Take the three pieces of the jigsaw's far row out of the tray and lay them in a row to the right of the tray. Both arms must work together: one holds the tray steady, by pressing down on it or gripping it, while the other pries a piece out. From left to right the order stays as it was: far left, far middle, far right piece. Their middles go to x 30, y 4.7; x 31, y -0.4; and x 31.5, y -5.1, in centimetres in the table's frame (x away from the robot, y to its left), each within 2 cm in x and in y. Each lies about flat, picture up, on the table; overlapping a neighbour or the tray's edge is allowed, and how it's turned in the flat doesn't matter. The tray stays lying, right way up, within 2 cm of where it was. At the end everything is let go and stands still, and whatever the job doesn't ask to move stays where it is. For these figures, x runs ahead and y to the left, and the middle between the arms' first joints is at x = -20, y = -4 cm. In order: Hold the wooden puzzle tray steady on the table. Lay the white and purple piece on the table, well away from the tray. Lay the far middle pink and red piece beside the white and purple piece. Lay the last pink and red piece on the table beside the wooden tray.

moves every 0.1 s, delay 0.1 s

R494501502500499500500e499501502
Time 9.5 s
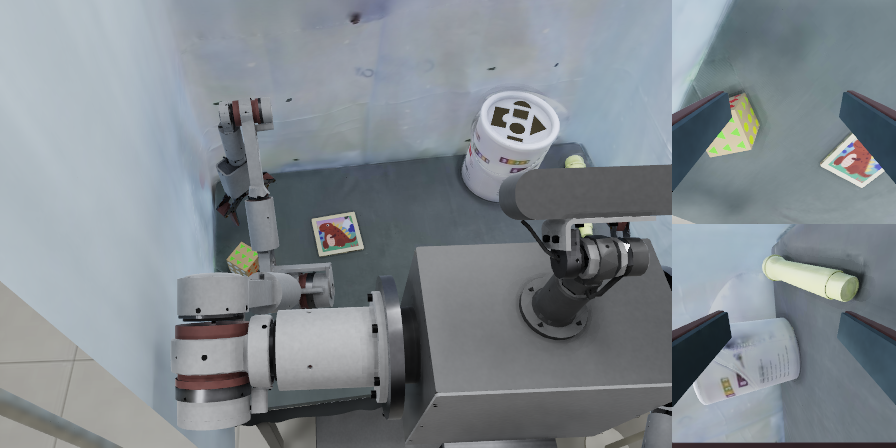C558 R648757409493537593499593463078e620730254 L449758415501600499571501571080e472734355

R474504508499495501500e499504506
R448508515498490503500e498508513
R422508521499485503500e495511519
R400507523499481502500e493513525
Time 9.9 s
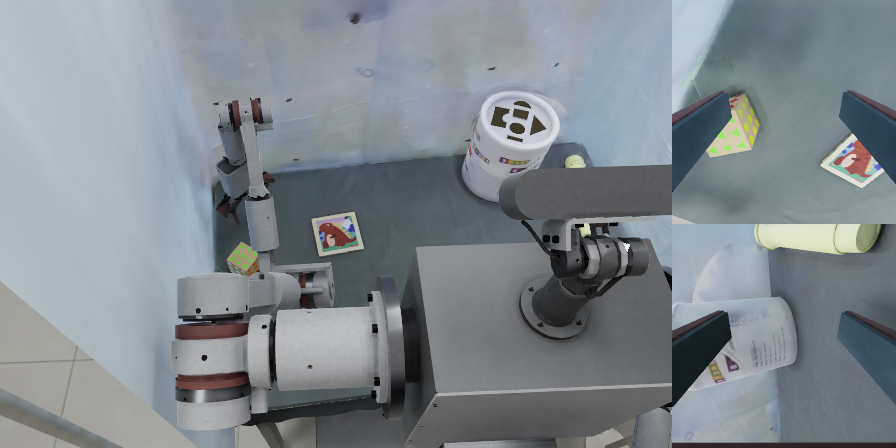C558 R633760413483539591501592461078e619732257 L449758415501600499571501571080e472734355

R381503520498477501500e492515530
R365499514498473499500e491516536
R358495503500471495500e490515539
R356492491501469491500e490514543
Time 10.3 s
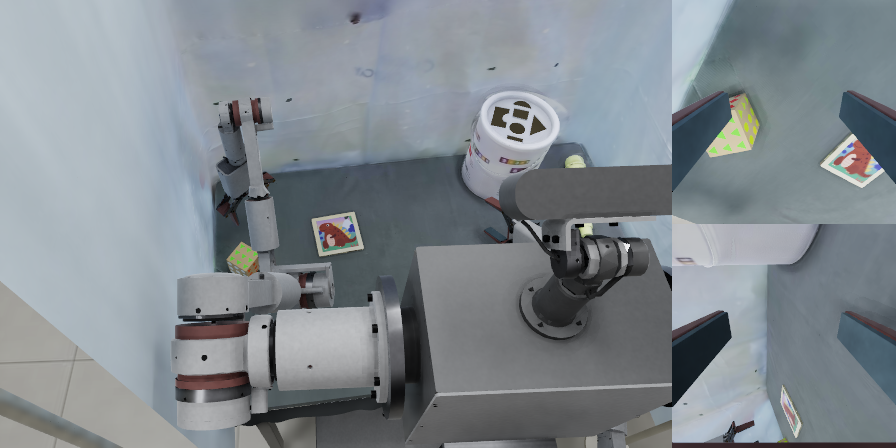C558 R580762420453542578517590461078e614738271 L449758415501600499571501571080e472734355

R364494479502468486500e490512546
R375497470505468481500e490510549
R394502464508471478500e491507548
R415509464511473474500e491504548
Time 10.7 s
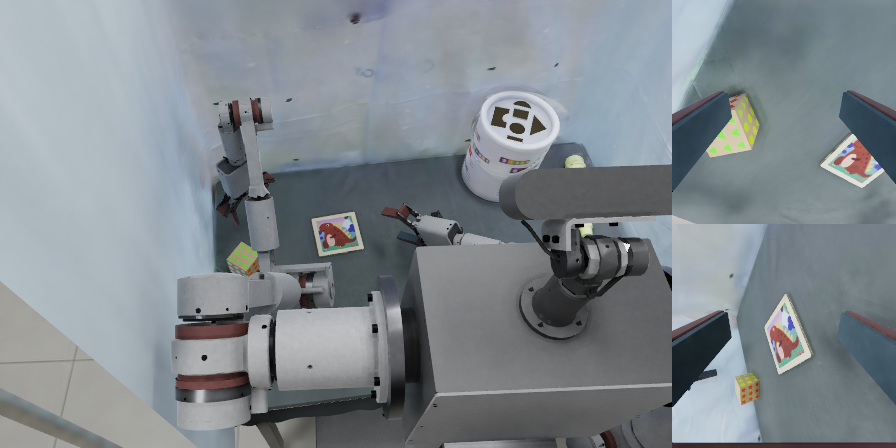C558 R525762411434554553553583481078e609743291 L449758415501600499571501571080e472734355

R438515469513477471500e492502549
R459516479515482470500e493499547
R477516492518485470500e493497545
R491513502519489472500e495495540
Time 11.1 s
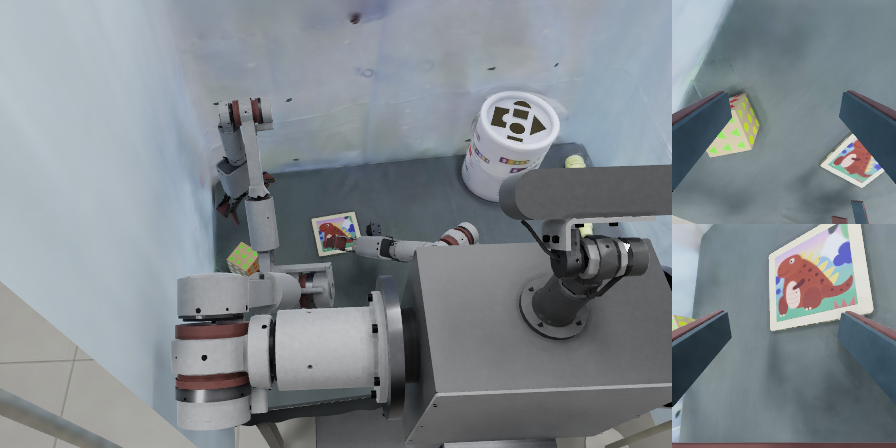C558 R501768400448572546584551516078e606743310 L449758415501600499571501571080e472734355

R501508511519493475500e496495535
R505503516518495478500e497494531
R508500516515498483500e498495525
R507499513511499488500e499496518
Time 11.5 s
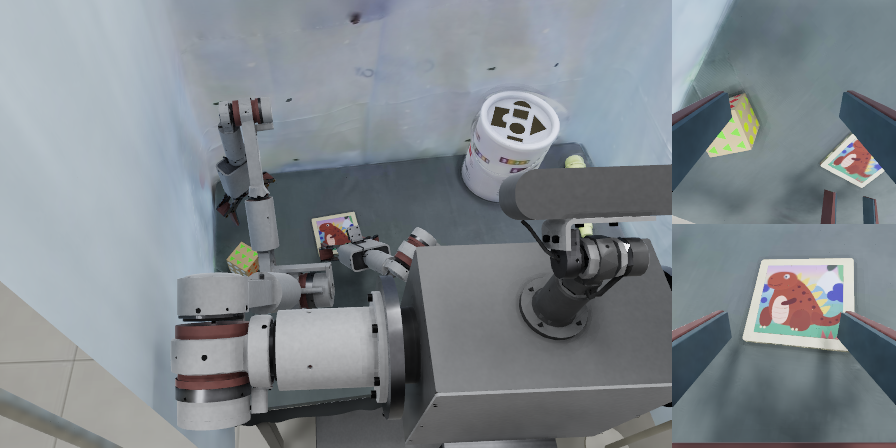C558 R501770406471571564594508534078e603740325 L449758415501600499571501571080e472734355

R505500508507499493500e501498510
R503501502502500498500e502500503
R502503500
R502503499
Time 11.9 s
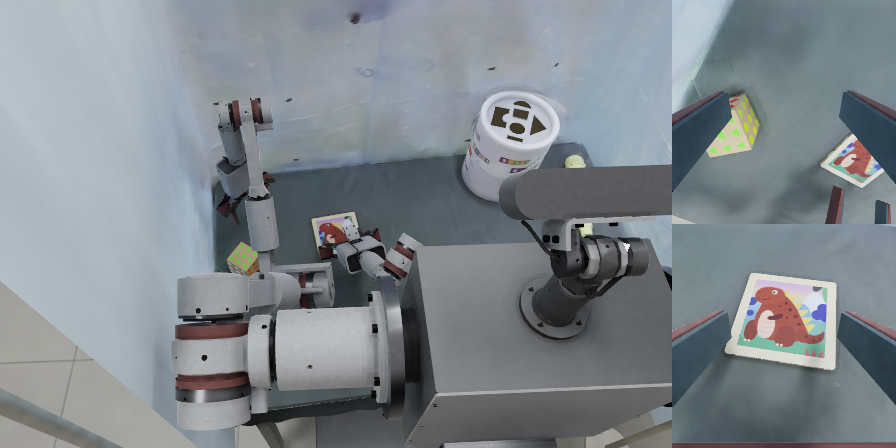C558 R502769408474569568594501535078e603739328 L449758415501600499571501571080e472734355

R502504499
R502504499
R502503499
R501502499
hold
R501506499
R501510499500501499500
R501511499
R501511499499501500500e502500506
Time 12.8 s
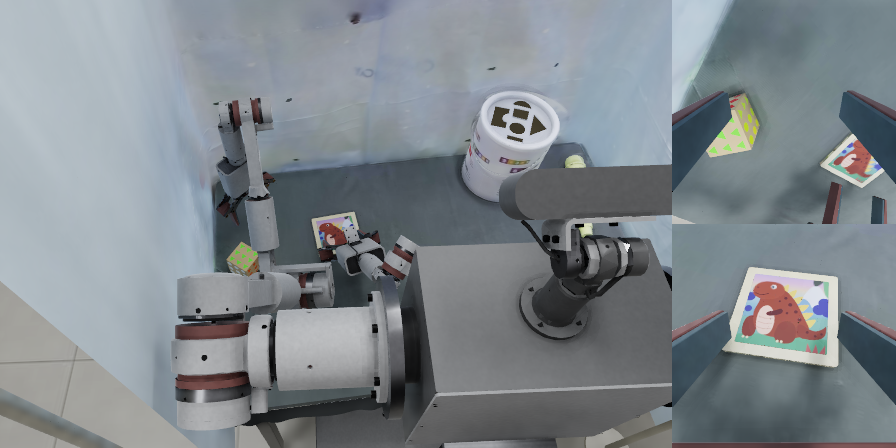C558 R502772407476569568594500534078e603739329 L449758415501600499571501571080e472734355

R502507499e502499508
R501506500500501499500
R501508500
R501508499499501499500
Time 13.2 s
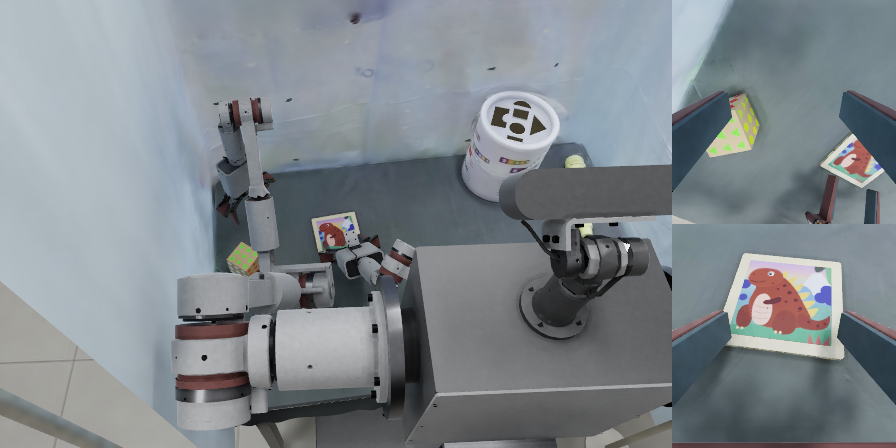C558 R503776407477570568595500532078e603739330 L449758415501600499571501571080e472734355

R501506500
R500505500
R500505500
R500505500
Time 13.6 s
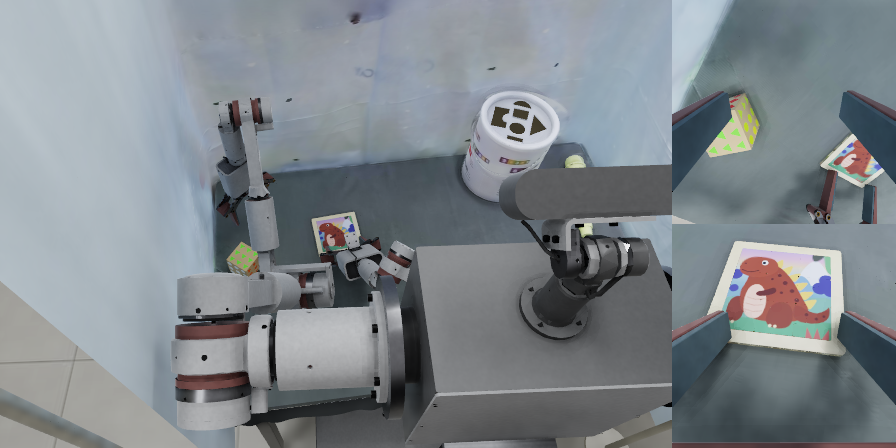C558 R503778408478570568595500531078e603739330 L449758415501600499571501571080e472734355

R501505499
R502504498
R501504498
R500504499
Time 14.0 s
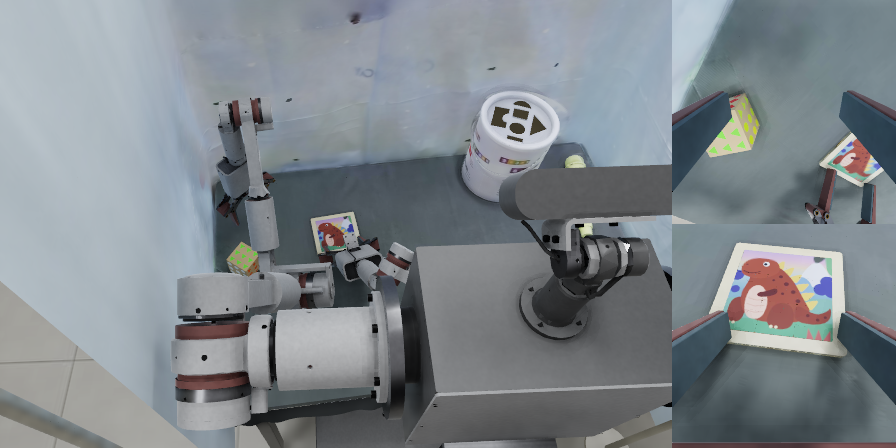C558 R503778408477569568595500532078e603739329 L449758415501600499571501571080e472734355

R501505499
R502505498
R502506498
R502506498
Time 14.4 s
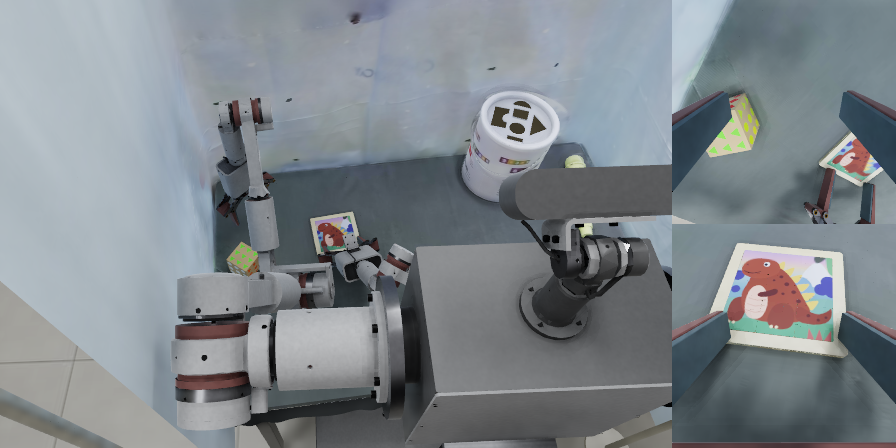C558 R502778408477569569595500532079e603740329 L449758415501600499571501571080e472734355

R502506498
R502507498
R503508497
R503507497
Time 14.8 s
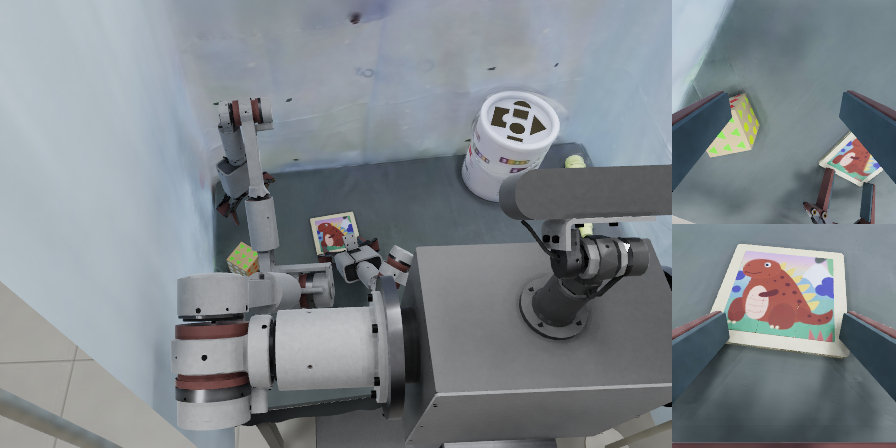C558 R502778408476568569595500532081e604740329 L449758415501600499571501571080e472734355

R503507498
R502506498
R502505498
R502505498
R502505498
R503505498
R502505498
R502506498
R503506498
R502505498
R502505498
R503506498
R502505498
R502505498 L501500501500502500500e500500500
R503506498 L504501504501506500500e499501499
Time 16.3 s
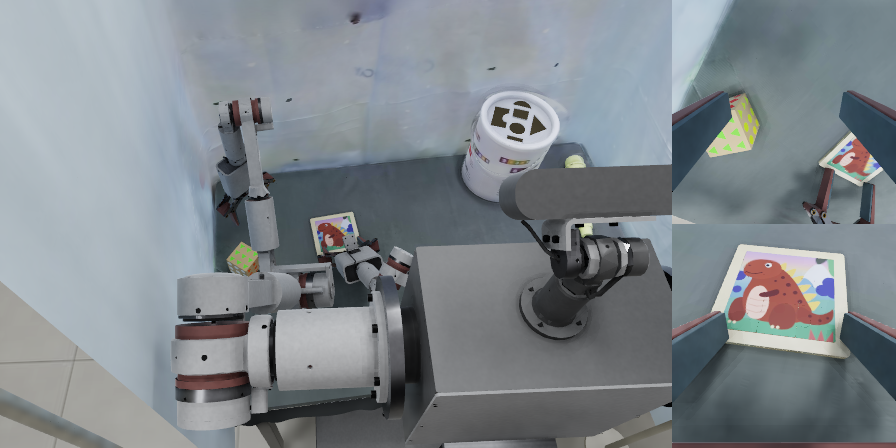C558 R502778408476568570595500533081e604740329 L450758415501600499571501571080e472734355

R502506498 L508503507502512499500e499502498
R502505498 L512505509503518499500e499502497
R503505498 L515506512503522499500e498503497
R502505498 L520507514504527499500e497503497
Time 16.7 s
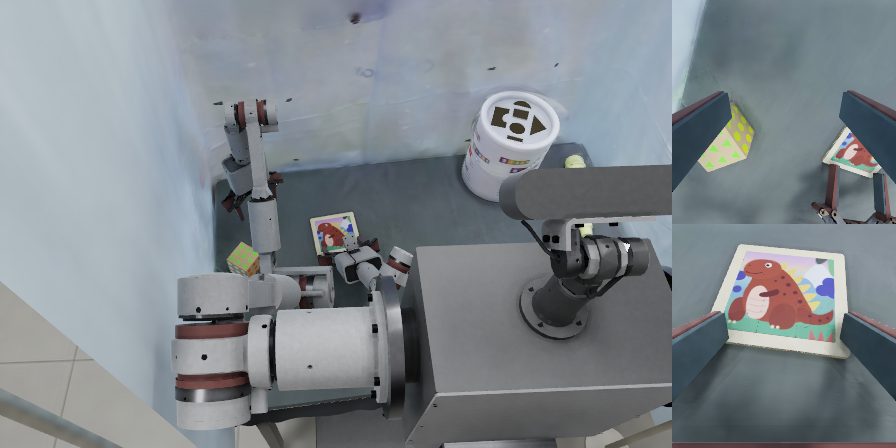C558 R502778408476568570595500533081e604740329 L455759420503600503586496550080e472735354

R502505498 L525507515505530499500e497504496
R503506498 L529508513504532498500e497504495
R502505498 L532509512505535498500e496504495
R502505498 L536510511506537498500e496505494
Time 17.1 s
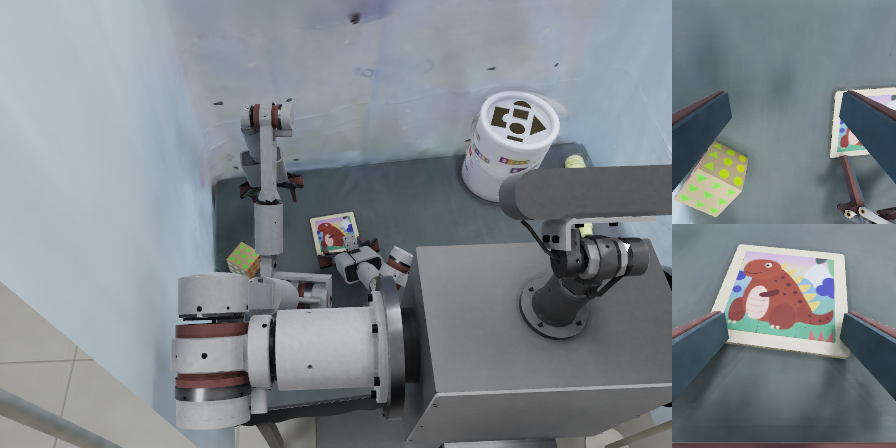C558 R502778408476568570595500533081e604740329 L467762426508599509600492502080e470737352

R502506498 L539511509506538498500e497505494
R503506498 L541511506506538498500e497504494
R503505498 L541511502506536497500e497505493
R502505498 L542510500507535497500e496505493
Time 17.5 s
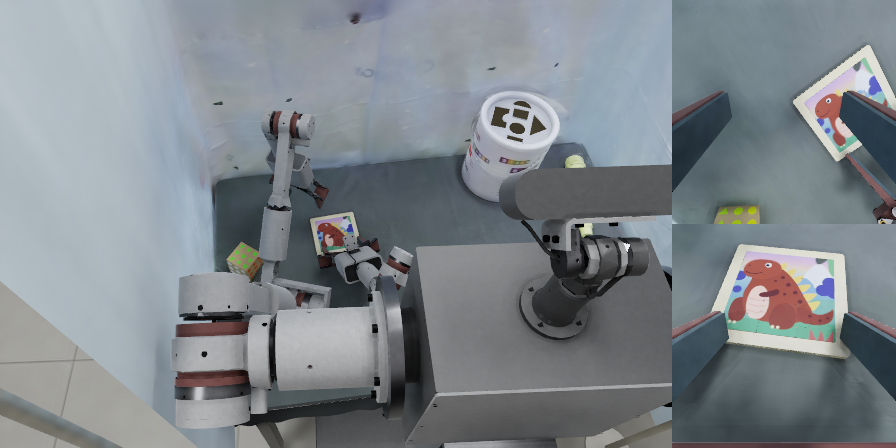C558 R502778408476568570595500533081e604740328 L485766430518598512584491446080e469738350

R502505498 L541509497507534497500e497504494
R502505498 L539510494506532497500e497504494
R502506498 L537509492506529497500e497503495
R503506498 L534508491505526496500e498503495
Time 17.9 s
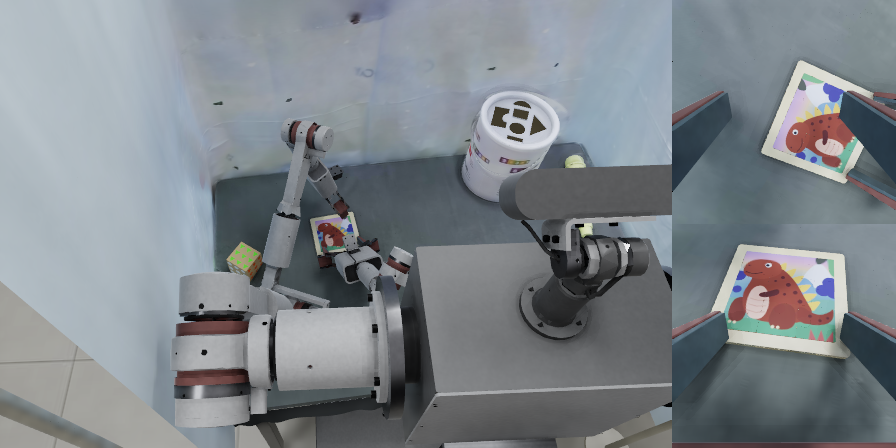C558 R502778408476568570595500533081e604740329 L501769428527596511552496415080e468740347

R503505498 L529506491505521497500e498503496
R502505498 L522504493504517498500e498502496
R502505498 L516504494503513498500e499501498
R502506498 L509502497502507499500e499501498
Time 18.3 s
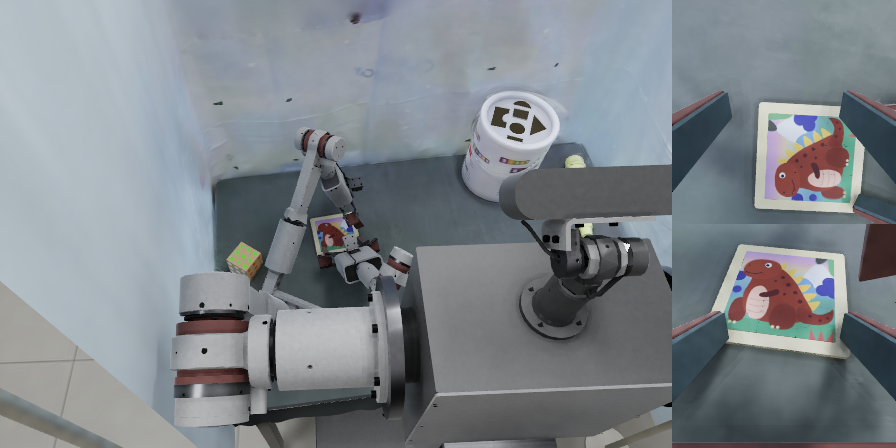C558 R502778408476568570595500533081e604740329 L512772425534594509524500403080e467741346

R502506498 L503500499e500500500
R503505498
R503505498
R502505498
R502505498
R503506498
R502506498
R502505498
R503505498
R502505498
R502505498
R503506498
R503505498
R502505498
R502506498 L495502500500500500460
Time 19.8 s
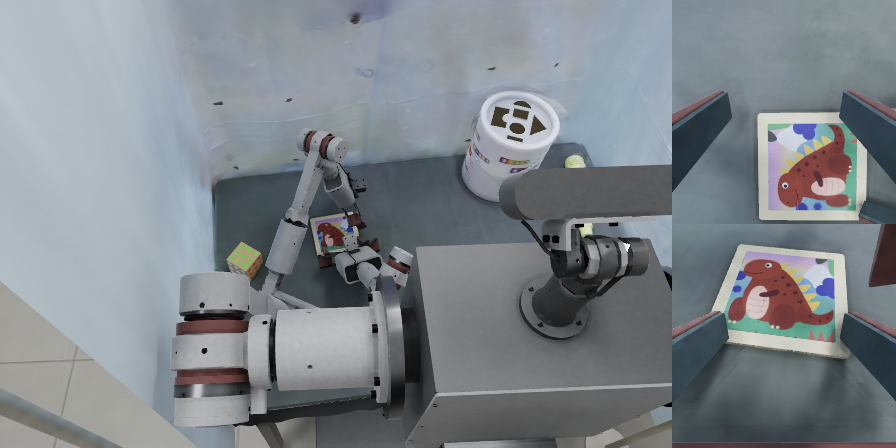C558 R502778408476567570595500533081e604740328 L514772425535593509520502402080e467741345

R503506498 L491504501499500501460
R503505498 L491504502499500502460
R502505498 L495504501500500501460
R502505498 L499502500500500500466e489500500
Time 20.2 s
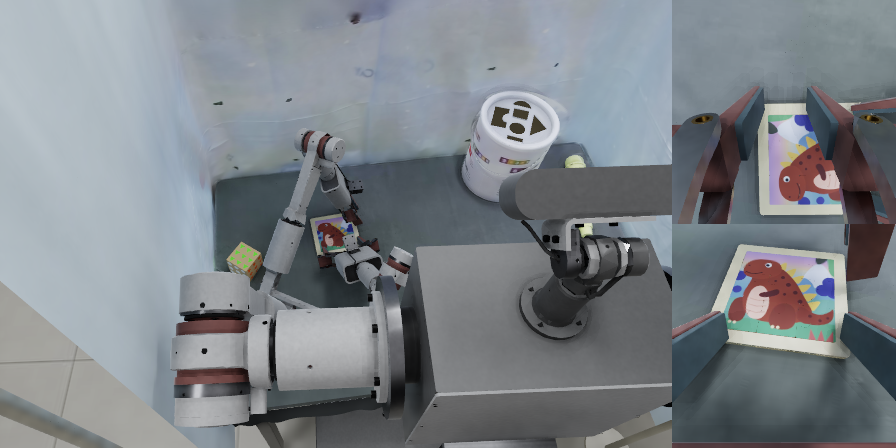C558 R502778408476567570595500533081e604740328 L511774425533594507519501402021e465741346

R502505498 L500502499500500500479e489500501
R502506498 L498503500
R503506498 L499503500
R502505498 L500503500
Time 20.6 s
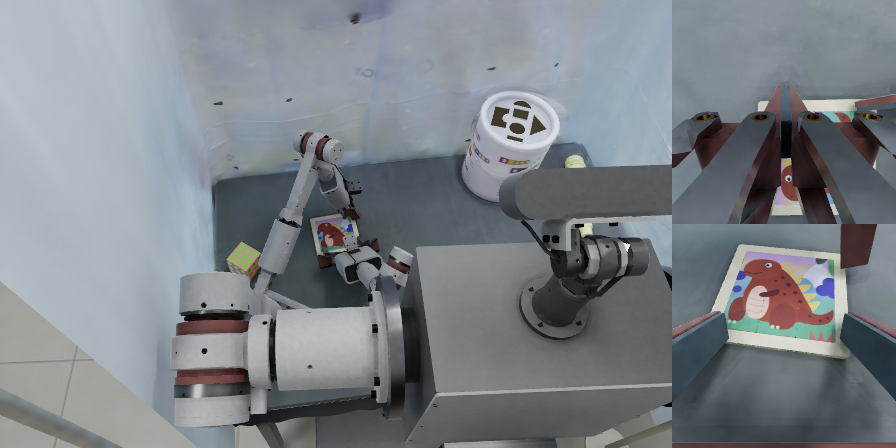C558 R502778408476568570595500533081e604740328 L511774425534594508519501402000e463741346

R502505498 L500503500
R503505498 L500504500
R502505498 L499505500
R502505498 L499505500e493500500
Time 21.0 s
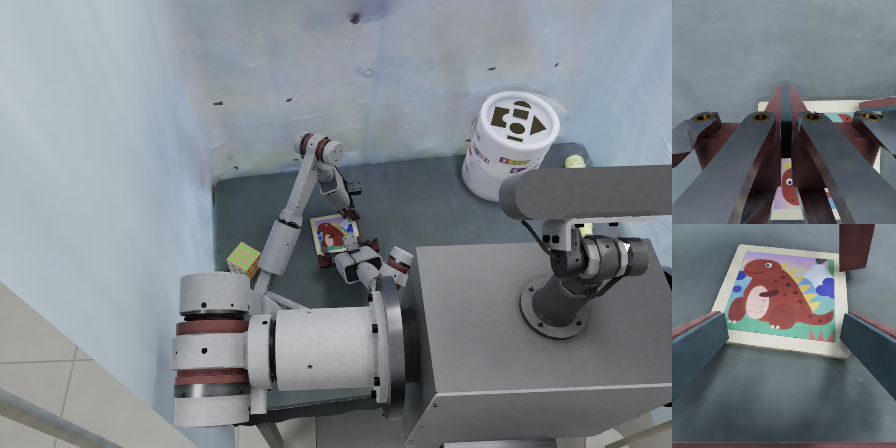C558 R502778408476568570595500533081e604740328 L511776425534594508519501402000e462741345

R503505498 L498503500e492500500
R503506498 L496502499
R502506498 L497501499
R502505498 L496501499
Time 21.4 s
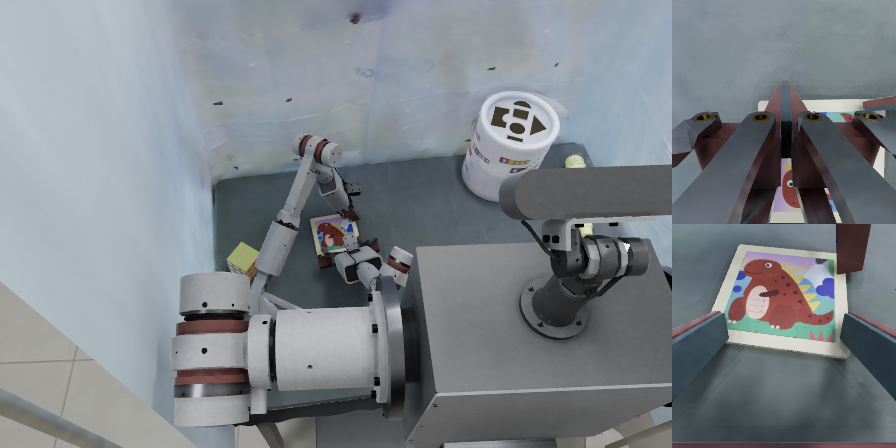C558 R502778408476568570595500533081e604740328 L511776425534594508519502402000e460741345

R502505498 L496501499
R502505498 L495501499
R503505498 L495500499
R503505498 L495501499
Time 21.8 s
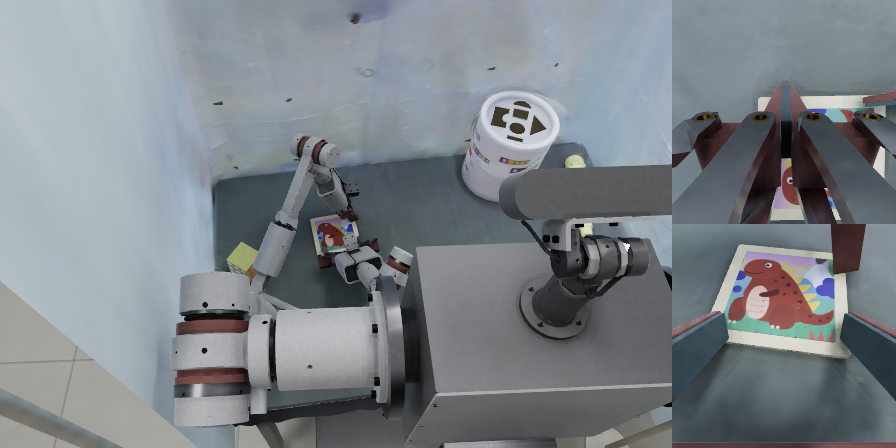C558 R502778408476568570595500533081e604740328 L510777425534594508519502402000e460742345

R502505498
R502506498 L498499500
R502505498 L497497501
R502505498 L498496501
R502505498 L497496501
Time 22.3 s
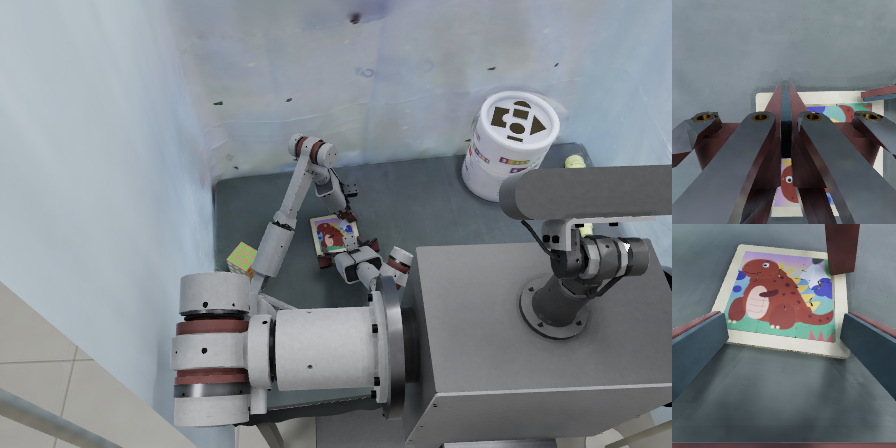C558 R502778408476567570594500533081e604740328 L509776424534594508519501402000e459742345

R503505498 L497497501
R503506498 L497497501
R502506498 L498497501
R502505498 L498498501
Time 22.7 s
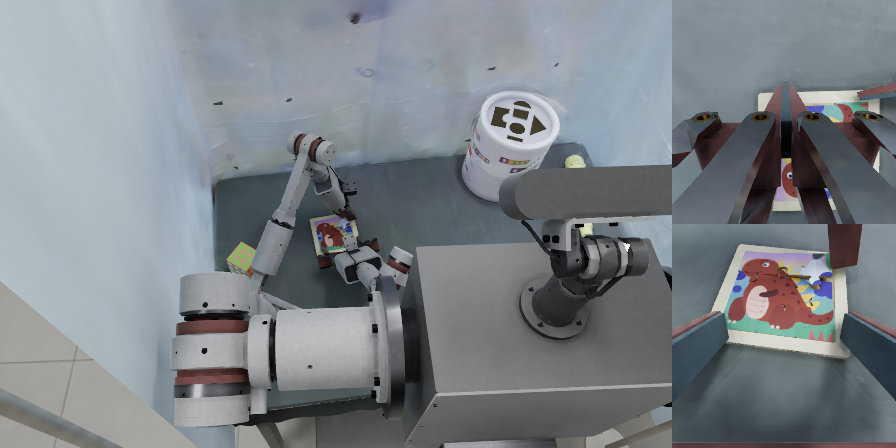C558 R502778408476567570594500533081e604740328 L509775424535593508519501402000e459741345

R503505498 L498499501
R503505498
R502505498
R502505498
R503505499
R503505498
R502506498
R502506498
R503505498
R503505498
R503505498
R503505498
R502505498
R502505498 L497499502
R503506498 L497499504
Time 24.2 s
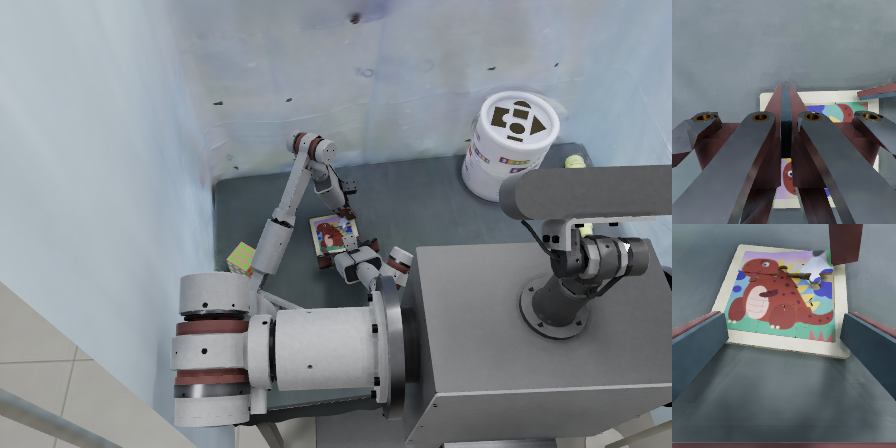C558 R502778408475567570594500533081e604740328 L509774425535593508519501402000e459741346

R503505498 L497500505
R502505498 L497500506
R502505498 L497500506
R503505498 L496501506
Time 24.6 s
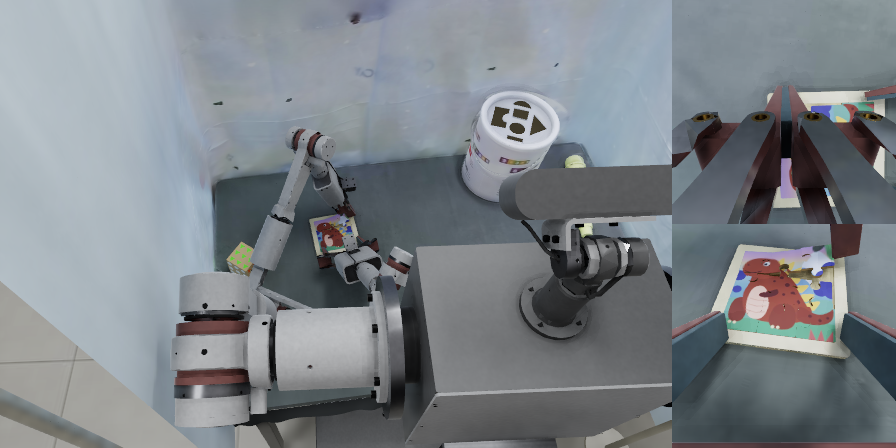C558 R502778408475567570594500533081e604740328 L508774427535593507519501402000e459740347

R503505498 L496501506
R502505498 L496501506
R503506498 L496502505
R503505499 L496502505
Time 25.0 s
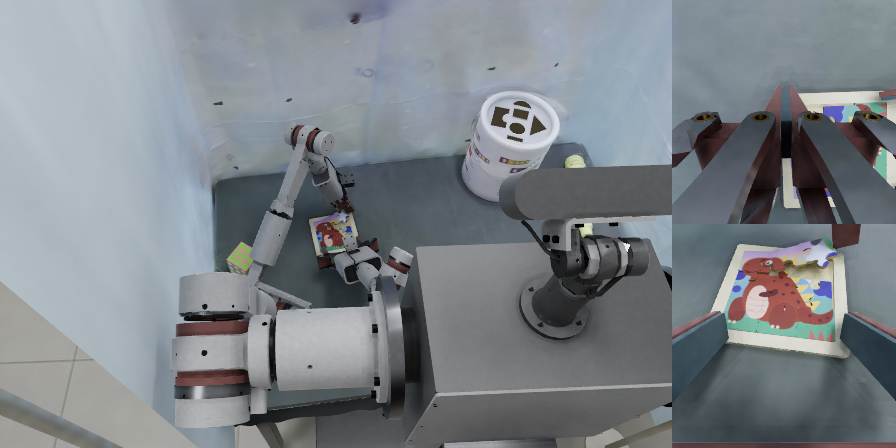C558 R501778407475568570594500533081e604740328 L507774430535593508519502402000e458739349

R503505499 L497502504
R503505498 L496502503
R502505498 L497502502
R503506498 L499503501
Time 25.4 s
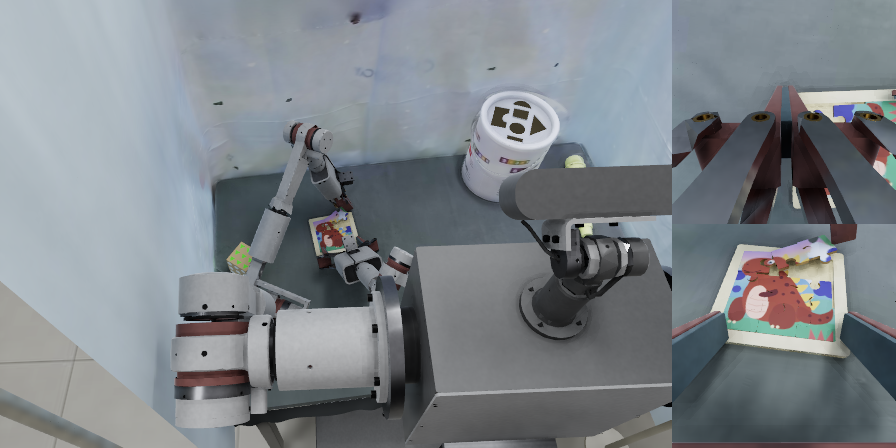C558 R501778407475568569594500534081e604740328 L507774432535593508519502402000e458738350

R503505498 L501501502
R503505498 L503500503
R503506499 L503497502
R503505499 L503495500
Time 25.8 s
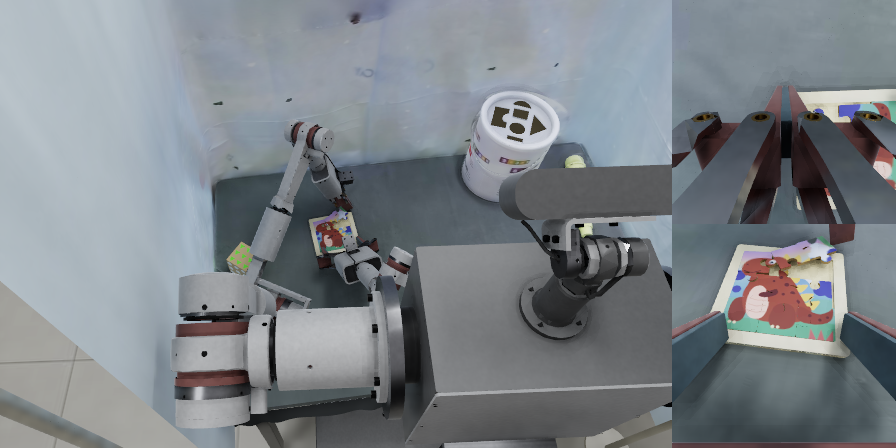C558 R501778407475568569594500534081e604740328 L507775432534594508519501402000e458738351

R503505498 L502493499
R503505498 L500492498
R503505498 L498495497498495504540
R503505498 L497499497497491507540
